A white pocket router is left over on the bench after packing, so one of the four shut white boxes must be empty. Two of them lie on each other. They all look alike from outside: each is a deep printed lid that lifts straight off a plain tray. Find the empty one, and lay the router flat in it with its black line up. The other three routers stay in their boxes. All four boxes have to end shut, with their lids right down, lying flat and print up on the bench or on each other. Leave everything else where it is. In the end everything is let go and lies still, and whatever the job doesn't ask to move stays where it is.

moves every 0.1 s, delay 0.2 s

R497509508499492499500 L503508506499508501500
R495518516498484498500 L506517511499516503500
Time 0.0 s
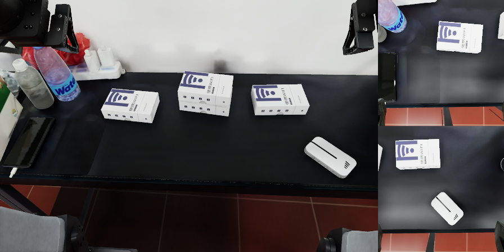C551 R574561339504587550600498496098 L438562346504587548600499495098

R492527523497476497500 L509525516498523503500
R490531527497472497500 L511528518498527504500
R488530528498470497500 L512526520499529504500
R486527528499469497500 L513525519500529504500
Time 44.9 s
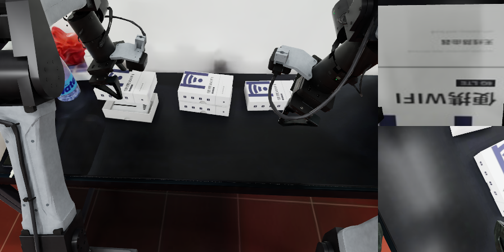C551 R550601346464590524545494589097 L456613379527596499484504401086

hold
hold
hold
L498499497503500498490
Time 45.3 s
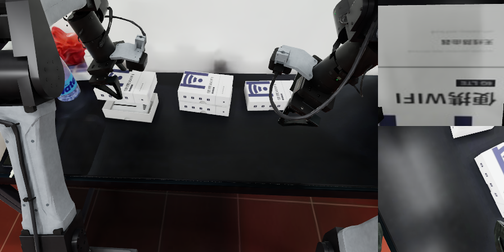C551 R550601346463590524545494589097 L456613379527596499484504401086

L496497494505500496490
L493497490509500492490
L491489489514500489490
L490486491519500487490
L492488493521501486490
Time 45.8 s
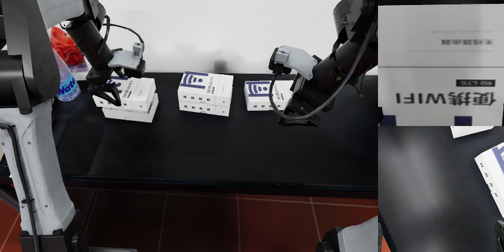C551 R550601346463590524545494589097 L453616374530595500486504401086

L497497499517502489490
L502504505513503493490
L505506509510503496490
L505507507508502497490
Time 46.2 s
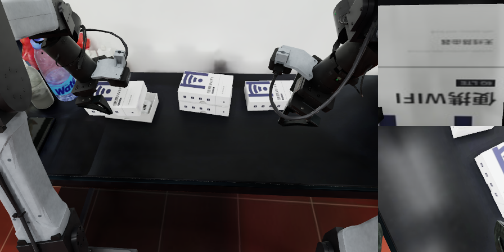C551 R550601346463590524545494589097 L449617371539591512488517402086

L505506505506502497490
L505506504505502497490
L507504505503502498490
L509505505
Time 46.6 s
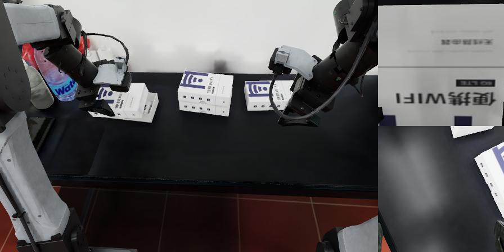C551 R550601346463590524545494589097 L450619372539591515487522403086

L509505504
L510504505
L509503507500500499490
L509502508
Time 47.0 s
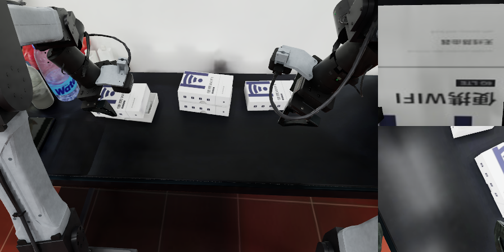C551 R550601346463590524545494589097 L451621373540591515486522404086

L508501508
L505499506
L502498504
L501499504
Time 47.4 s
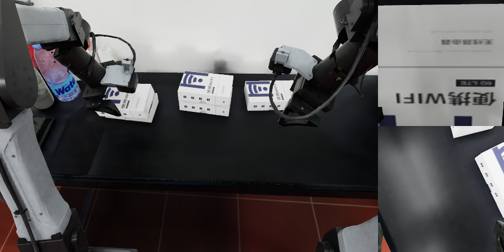C551 R550601346463590524545494589097 L453622374540591514485521403086

L501499503
L501499503
L501499503
L501499502
